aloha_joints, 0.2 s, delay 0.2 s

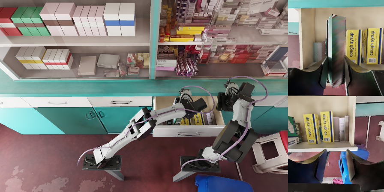R joints -32 83 61 -39 -17 -26, 295 -412 324, 54 1 -84, -2 -100 -3, 47. L joints -64 145 128 -53 -40 -57, 318 -181 249, 70 6 -72, 3 -100 -5, 34. Camera -165 26 1185, 53 2 -85, 2 -100 -1
[-1.117, 2.530, 2.231, -0.932, -0.704, -0.999, 0.39, -0.560, 1.454, 1.060, -0.680, -0.304, -0.448, 0.54]

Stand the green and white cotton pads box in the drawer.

[-1.123, 2.544, 2.203, -0.866, -0.701, -1.001, 0.31, -0.621, 1.407, 1.014, -0.612, -0.391, -0.528, 0.52]
